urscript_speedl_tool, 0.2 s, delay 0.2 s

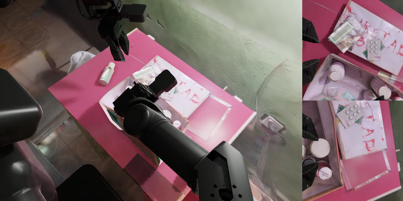R 38 752 377, 39 88 26, 57 -1 -82, 44. L -105 660 575, 19 98 -5, -24 0 -97, 32. Camera 876, -1 86 51, 100 1 0

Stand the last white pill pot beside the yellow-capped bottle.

speedl(in_tool([-0.015, 0.286, -0.025, -0.42, -0.01, 0.72]), a=5) # right
rq_move(136) # right
speedl(in_tool([-0.030, -0.020, -0.008, 0.00, 0.00, 0.00]), a=5) # left
rq_move(171) # left
